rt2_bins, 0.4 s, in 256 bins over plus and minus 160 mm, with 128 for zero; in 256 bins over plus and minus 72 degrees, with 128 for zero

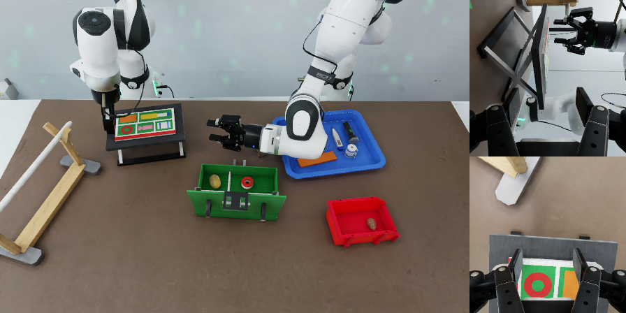R 372 -397 127, 2 -20 -98, -97 -23 2, 59. L 387 -86 117, -25 -97 -6, -2 -5 100, 64. Camera 1034 -25 847, -60 1 -80, 1 100 1

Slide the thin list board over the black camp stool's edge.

0 127 127 116 128 128 128 79 128 129 128 128 128 128 67
